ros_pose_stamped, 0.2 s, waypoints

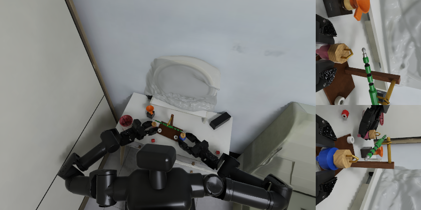R 347 -163 64, 76 61 -23, 63 -78 1, 42. L 440 18 61, 53 -74 -41, -80 -60 4, 28. Camera -157 -5 1175, 57 0 -82, -3 -100 -2
right_pose: {position: {x: 0.3474, y: -0.1631, z: 0.0639}, orientation: {x: -0.738, y: -0.264, z: -0.586, w: 0.204}}
right_gripper: {position: 0.0417}
left_pose: {position: {x: 0.4395, y: 0.0182, z: 0.0607}, orientation: {x: 0.755, y: -0.365, z: 0.479, w: 0.259}}
left_gripper: {position: 0.0278}

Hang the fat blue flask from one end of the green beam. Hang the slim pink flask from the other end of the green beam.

right_pose: {position: {x: 0.3415, y: -0.1673, z: 0.0698}, orientation: {x: -0.753, y: -0.219, z: -0.596, w: 0.175}}
right_gripper: {position: 0.0000}
left_pose: {position: {x: 0.4478, y: 0.0262, z: 0.0696}, orientation: {x: 0.726, y: -0.420, z: 0.459, w: 0.294}}
left_gripper: {position: 0.0000}
